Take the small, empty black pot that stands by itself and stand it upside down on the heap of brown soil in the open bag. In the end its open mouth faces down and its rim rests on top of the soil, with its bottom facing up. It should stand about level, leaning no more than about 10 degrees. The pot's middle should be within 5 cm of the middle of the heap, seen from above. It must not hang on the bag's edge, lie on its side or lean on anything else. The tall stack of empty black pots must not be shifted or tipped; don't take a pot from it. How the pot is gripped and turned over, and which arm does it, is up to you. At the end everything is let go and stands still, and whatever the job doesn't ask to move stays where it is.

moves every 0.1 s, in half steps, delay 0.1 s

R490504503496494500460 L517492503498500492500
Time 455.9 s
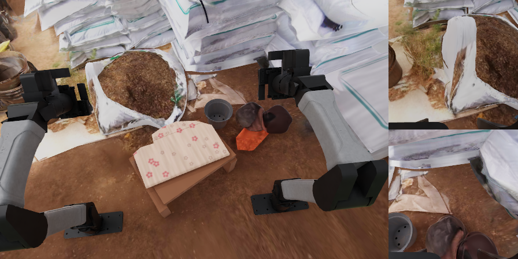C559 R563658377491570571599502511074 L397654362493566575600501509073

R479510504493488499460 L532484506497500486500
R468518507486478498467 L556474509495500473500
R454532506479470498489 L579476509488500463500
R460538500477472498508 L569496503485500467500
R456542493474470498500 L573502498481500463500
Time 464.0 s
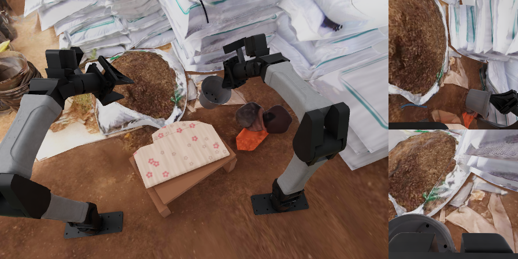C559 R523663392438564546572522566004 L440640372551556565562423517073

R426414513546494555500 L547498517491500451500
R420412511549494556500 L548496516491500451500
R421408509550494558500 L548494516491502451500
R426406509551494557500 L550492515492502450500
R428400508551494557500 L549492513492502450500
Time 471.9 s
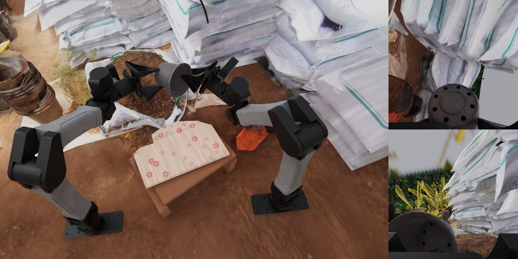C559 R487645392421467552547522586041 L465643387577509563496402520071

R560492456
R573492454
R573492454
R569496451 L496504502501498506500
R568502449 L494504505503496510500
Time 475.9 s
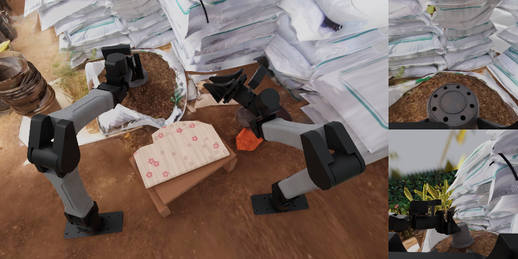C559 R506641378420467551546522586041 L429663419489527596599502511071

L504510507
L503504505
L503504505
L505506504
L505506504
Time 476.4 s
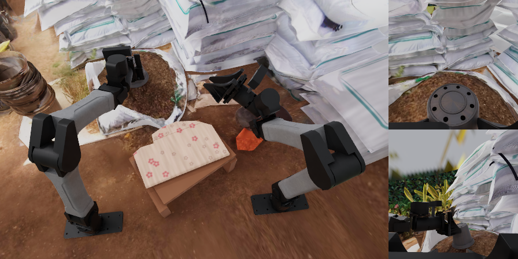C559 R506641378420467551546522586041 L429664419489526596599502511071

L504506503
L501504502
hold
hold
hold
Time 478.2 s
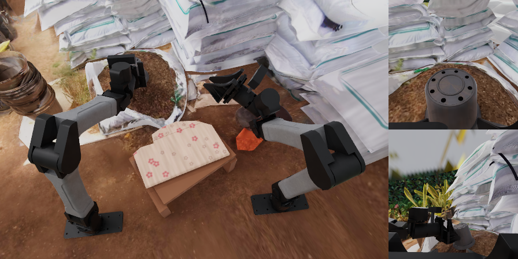C559 R506641378420467551546522586041 L431669414489529595599506510073

L503372427509498495500
L501382419505498497500
L498428438
L494468458495496498500
L491498478493496499500
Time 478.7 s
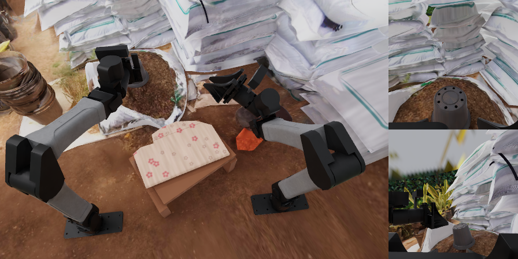C559 R506641378420467551546522586041 L433648404490521597599503509073

L492506484491496500500
L495500487495498498500
L496496488
L497490490
L498486492
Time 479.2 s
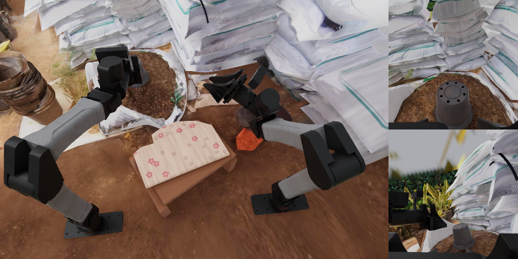C559 R506641378420467551546522586041 L432650402489525596599505511073

L498482496
L499480498
L500484500
L501490502
L501494502
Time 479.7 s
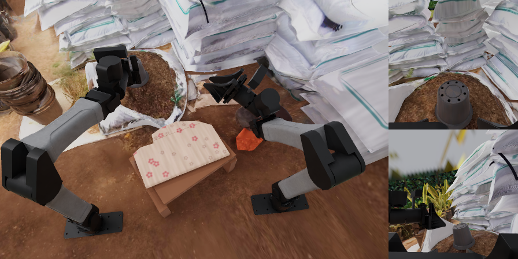C559 R506641378420467551546522586041 L432649401488525596599504511073

L501494502
L501494502
L501494502
L501494502
L501494502
L501496502
L501496502
L501496502
L501496502
L501496502
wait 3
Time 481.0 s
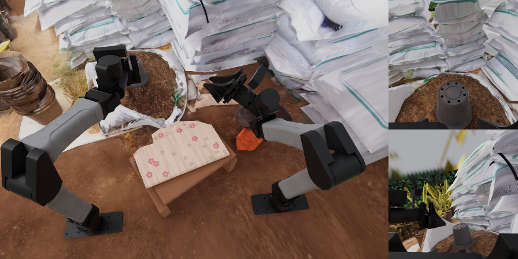C559 R506641378420467551546522586041 L432648401489525596599504511073

hold
hold
hold
hold
hold
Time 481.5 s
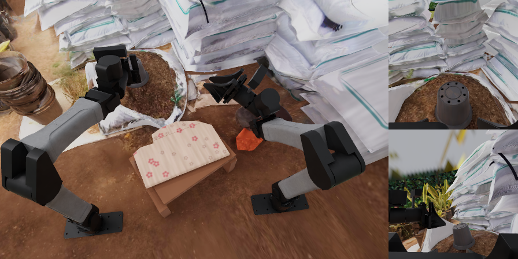C559 R506641378420467551546522586041 L432648401489525596599504511073

hold
hold
hold
hold
hold
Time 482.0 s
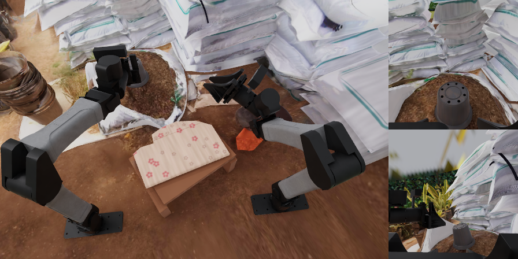C559 R506641378420467551546522586041 L432648401489524596599504511073

done
